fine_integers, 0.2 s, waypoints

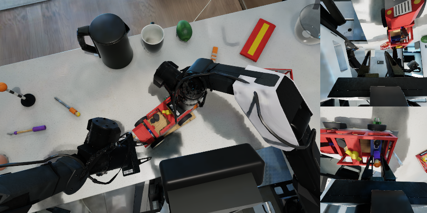R 337 -54 136, 3 0 -100, 47 -88 1, 17. L 215 84 183, 5 -68 -74, 100 7 1, 35. Camera 169 52 816, 26 -5 -96, -18 -98 0
33695,-5428,13552,30452,7631,411,1748,21510,8352,18284,17202,18325,-6641,3488

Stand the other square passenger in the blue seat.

33647,-5504,12892,30380,7473,287,0,21512,8346,18280,17201,18328,-6644,3578
